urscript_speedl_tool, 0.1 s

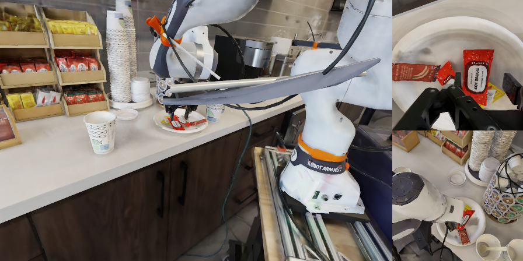R -34 346 746, -9 97 21, -92 0 -39, 57. Camera 397, 4 47 88, 100 -9 0

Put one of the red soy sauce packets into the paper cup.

speedl(in_tool([0.016, 0.002, 0.062, 0.00, 0.00, 0.00]), a=5)
rq_move(91)
